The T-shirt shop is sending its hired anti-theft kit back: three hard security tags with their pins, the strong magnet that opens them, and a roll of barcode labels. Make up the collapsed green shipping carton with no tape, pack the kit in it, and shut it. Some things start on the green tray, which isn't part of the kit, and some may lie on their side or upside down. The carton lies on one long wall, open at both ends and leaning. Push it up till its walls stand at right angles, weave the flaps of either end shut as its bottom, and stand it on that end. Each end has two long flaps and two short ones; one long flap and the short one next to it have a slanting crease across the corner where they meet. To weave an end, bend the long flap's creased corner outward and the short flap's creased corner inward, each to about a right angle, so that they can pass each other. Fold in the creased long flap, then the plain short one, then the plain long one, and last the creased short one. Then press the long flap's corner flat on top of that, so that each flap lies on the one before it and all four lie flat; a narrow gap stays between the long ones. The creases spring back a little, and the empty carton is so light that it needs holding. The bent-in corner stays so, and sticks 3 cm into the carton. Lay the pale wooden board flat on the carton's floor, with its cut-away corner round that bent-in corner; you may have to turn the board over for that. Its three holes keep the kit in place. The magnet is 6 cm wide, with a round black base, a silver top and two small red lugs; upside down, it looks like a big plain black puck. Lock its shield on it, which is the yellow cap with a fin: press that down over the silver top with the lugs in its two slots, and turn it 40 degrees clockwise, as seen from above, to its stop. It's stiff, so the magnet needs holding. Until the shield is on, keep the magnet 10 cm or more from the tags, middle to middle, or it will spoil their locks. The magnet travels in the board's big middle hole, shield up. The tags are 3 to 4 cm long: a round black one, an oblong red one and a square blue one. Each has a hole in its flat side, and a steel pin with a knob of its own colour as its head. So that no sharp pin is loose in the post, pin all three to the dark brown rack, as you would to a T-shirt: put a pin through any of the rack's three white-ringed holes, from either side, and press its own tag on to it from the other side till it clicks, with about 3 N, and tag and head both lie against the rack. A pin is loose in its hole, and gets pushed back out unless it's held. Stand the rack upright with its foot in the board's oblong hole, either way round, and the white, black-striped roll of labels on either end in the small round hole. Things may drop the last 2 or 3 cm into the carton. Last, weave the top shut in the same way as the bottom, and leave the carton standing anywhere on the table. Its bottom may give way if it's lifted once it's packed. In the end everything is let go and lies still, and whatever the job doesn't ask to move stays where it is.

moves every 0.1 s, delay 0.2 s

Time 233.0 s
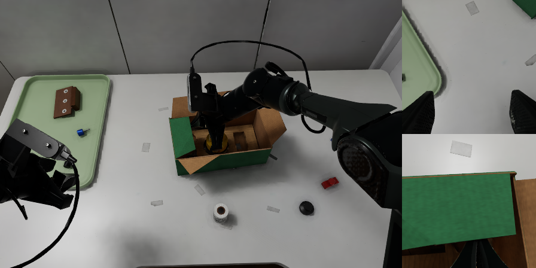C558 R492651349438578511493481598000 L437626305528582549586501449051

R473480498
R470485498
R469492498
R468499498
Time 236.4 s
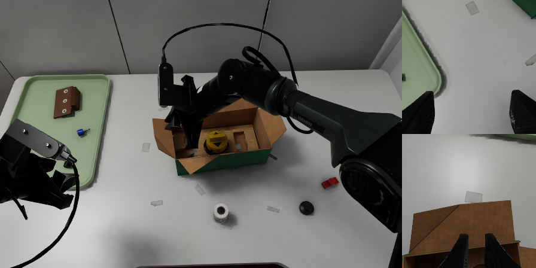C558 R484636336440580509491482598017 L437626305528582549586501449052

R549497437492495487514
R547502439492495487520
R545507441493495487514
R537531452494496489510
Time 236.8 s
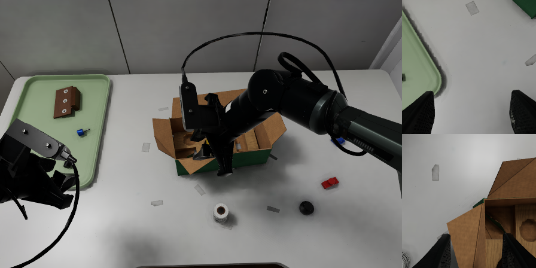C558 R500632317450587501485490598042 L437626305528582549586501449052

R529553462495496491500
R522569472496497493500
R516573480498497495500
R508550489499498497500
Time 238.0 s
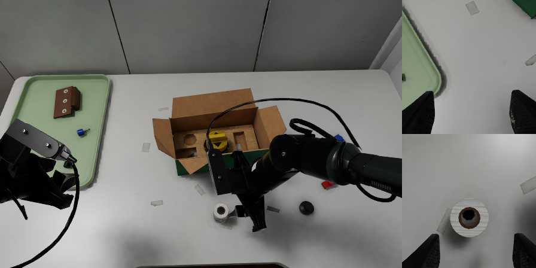C558 R514657301462592493479499598052 L437626305528582549586501449052

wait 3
R496508499
R493514498
R492517498
R493515499
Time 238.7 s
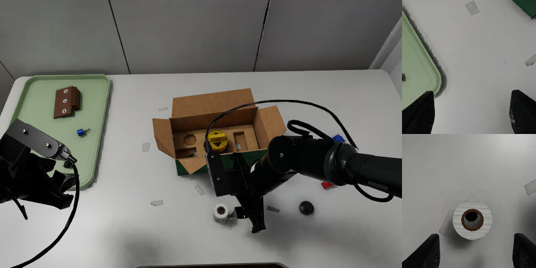C558 R513659300462592492479500598052 L437626305528582549586501449052

R494512500
R495510500
R495509500500500500492
R496508500500500500492
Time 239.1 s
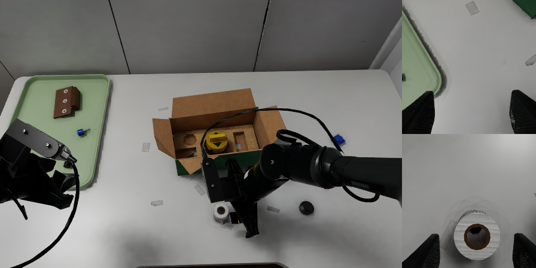C558 R511664299462592492479500598052 L437626305528582549586501449052

R496508501500500500495
R496507501
R497505501
R498502502501500501478
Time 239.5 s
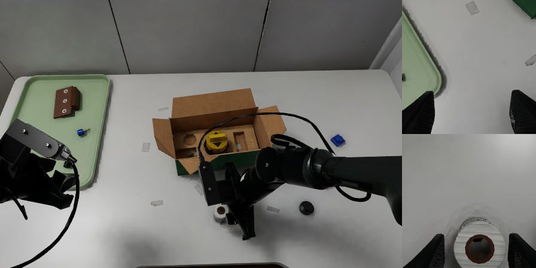C558 R510667299463592491479501598045 L437626305528582549586501449052

R499500502501500501478
R500500501501501500488
R500500501500501500490
R500500501500501500490
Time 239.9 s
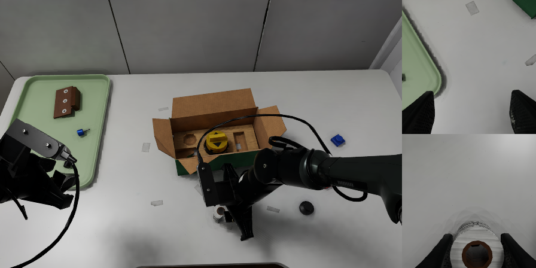C558 R509667299462592492478500598033 L437626305528582549586501449052

R500500501501501500490
hold
hold
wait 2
R500485502
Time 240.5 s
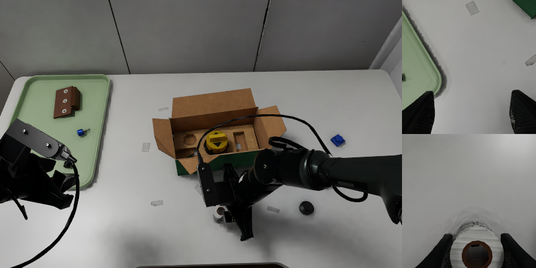C558 R509667299462592492479500598033 L437626305528582549586501449052

R500470502
R498443506500503500490
R496422510499505501490
R496424514499509500490
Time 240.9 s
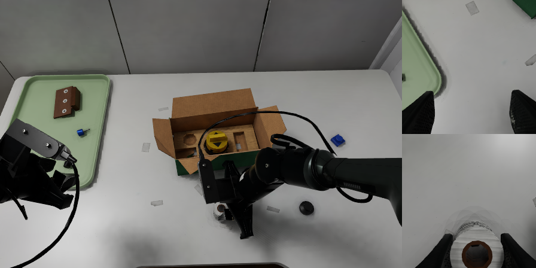C558 R509661300462592495482498598033 L437626305528582549586501449052

R497436517499512499490
R497441520499514499490
R496439523499516499490
R493444534499522500490
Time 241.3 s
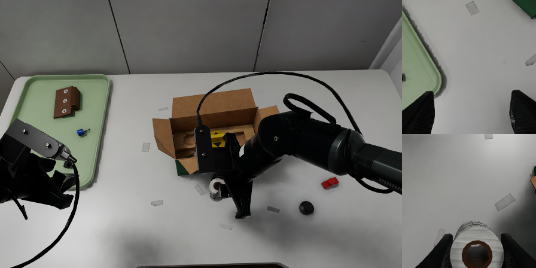C558 R506639306461592499494499600033 L437626305528582549586501449052

R491452544499528500490
R488477555499535500490
R486498560498538499490
R486512563498540499490
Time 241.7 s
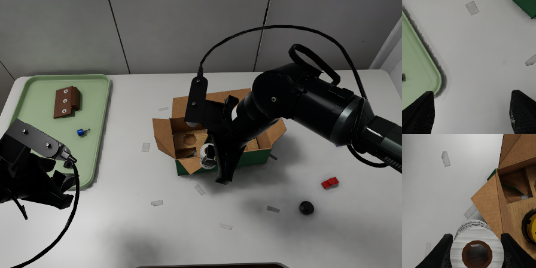C558 R501623320460591510523499597033 L437626305528582549586501449052

R484516566499540500490
R482515567501540501490
R482514567501539501490
R489526545502527500490
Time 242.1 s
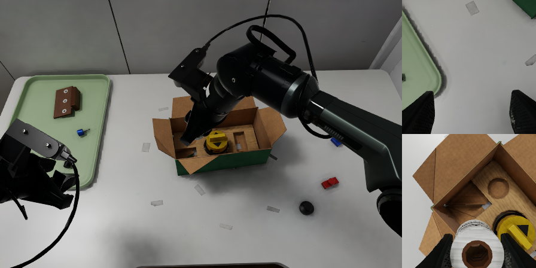C558 R495631340469592523563502578033 L437626305528582549586501449052

R497538523501514499490
R502546508501504498490
R500549506
R500550505
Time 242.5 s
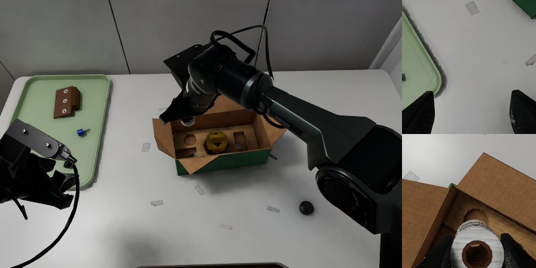C558 R492643350476593529579501561033 L437626305528582549586501449052

R500550506
R500531505
R501513505
R501498505
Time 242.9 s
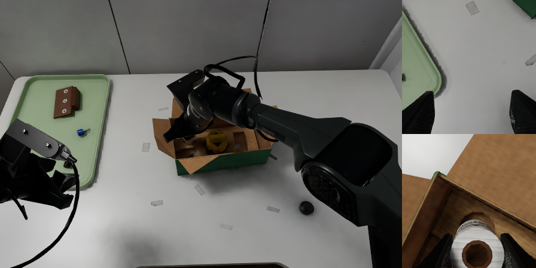C558 R492661350477593529579501561033 L437626305528582549586501449052

R501494505
R501494504
R502494504
R501494504
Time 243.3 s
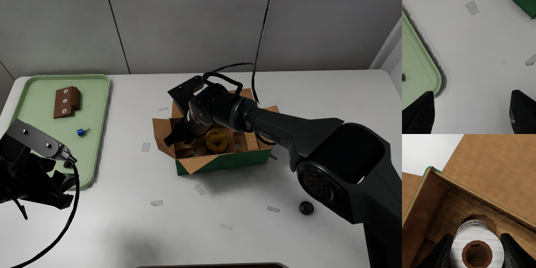C558 R492662351476593530579501561033 L437626305528582549586501449052

R500495503
R500495502
R500496502
R500496501
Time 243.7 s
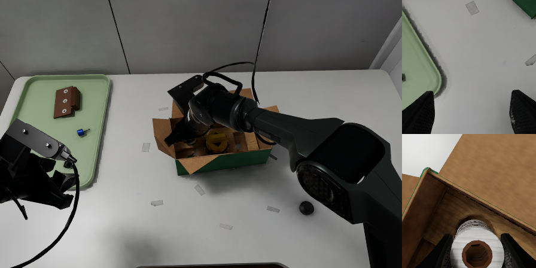C558 R492661351477592530579500561033 L437626305528582549586501449052

R500497501
hold
hold
hold
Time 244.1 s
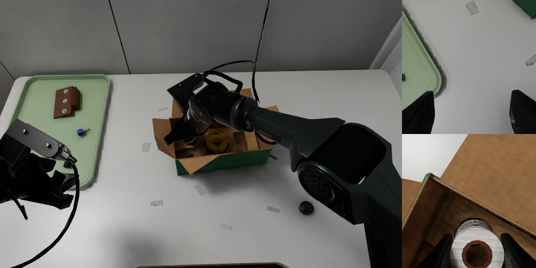C558 R492660352476592531579500561033 L437626305528582549586501449052

hold
R501501498
R503501498
R502504498
R502508498
R502510499
R501510500
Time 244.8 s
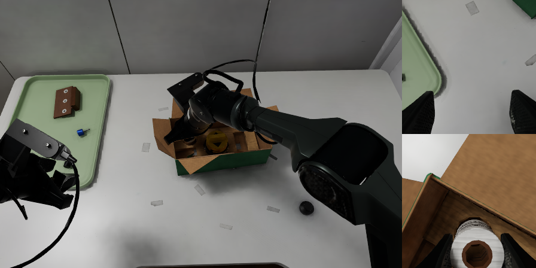C558 R492660351476592531579500561033 L437626305528582549586501449052

R500511500
R501513500
R501516500
R501518500
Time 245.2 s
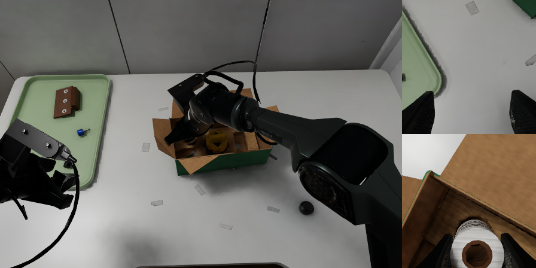C558 R492660351476592531579500561033 L437626305528582549586501449052

R501517500
R502514499
R502511499
R502510499
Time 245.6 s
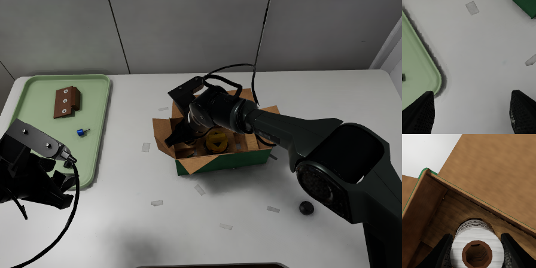C558 R492663351476592531579500562033 L437626305528582549586501449052

R501509500
R501509500
R501508500
R501506500
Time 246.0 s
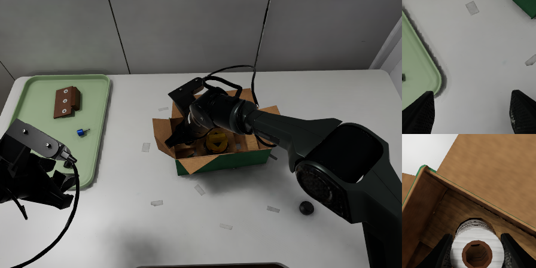C558 R492664351476592531579500562033 L437626305528582549586501449052

R501503500
hold
hold
hold
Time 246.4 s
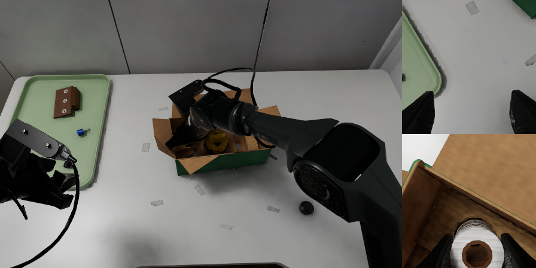C558 R492665351476592531579500561033 L437626305528582549586501449052

R500500500500500500514 L492510523498494499495
R500500500500500500512 L484520545496489497495
R500499500500500500508 L477525564496485497493
L474524572497483497495
